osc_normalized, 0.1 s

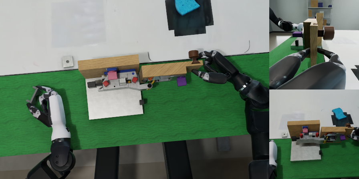R 514 -166 86, -6 100 0, 100 6 1, 13, tips 6 99 171, 8 133 184, -6 94 121, -25 98 124, -43 98 120. L 451 327 40, 39 89 -25, 90 -42 -10, 50, tips 4 107 165, 5 179 168, 14 113 108, 34 116 106, 51 119 104. Camera 306 23 1218, 13 -1 -99, -5 -100 0

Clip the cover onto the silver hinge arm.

[0.000, 0.000, 0.000, 0.000, 0.000, 0.000, 1.00, 0.000, 0.000, 0.000, 0.000, 0.000, 0.000, 0.000, 0.000, 0.000, 0.000, 0.000, 0.000, 0.000, 0.000, 0.000, -0.017, -0.019, 0.010, -0.002, 0.082, -0.077, 1.00, 0.000, 0.000, 0.000, 0.000, 0.000, 0.000, 0.000, 0.000, 0.000, 0.000, 0.000, 0.000, 0.000, 0.000, 0.000]
